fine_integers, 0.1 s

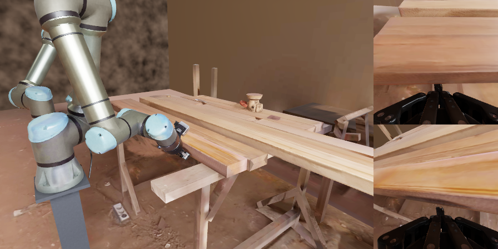R 444 -391 14, 56 47 -68, 32 -88 -34, 1. L 445 598 -36, 65 -4 -76, -1 -100 4, 1. Camera -16 -1124 463, 52 78 -34, 83 -56 0
44443,-39063,1409,-25175,-2650,-9204,57,44456,59757,-3581,29050,146,10767,73

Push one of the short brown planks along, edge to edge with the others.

44668,-39045,416,-25176,-2653,-9212,0,44614,59838,-4409,29065,232,10783,0
